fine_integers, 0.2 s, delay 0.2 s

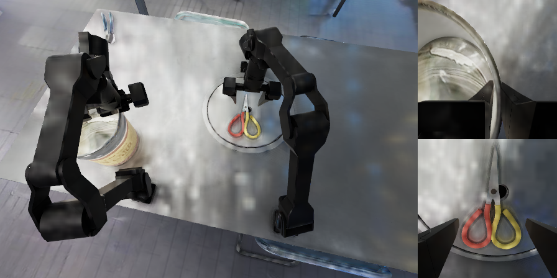R 370 -54 74, -11 1 -99, 9 -100 -2, 78. L 198 323 177, 20 22 -95, 53 -84 -8, 2. Camera -49 -9 685, 38 9 -92, 20 -98 -1
37044,-5385,7394,-31166,-1430,1679,7826,19830,32324,17651,-28449,-8061,-3861,221

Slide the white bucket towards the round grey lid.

37035,-5388,7379,-31168,-1430,1688,7926,21335,30174,17622,-28425,-8064,-4030,0
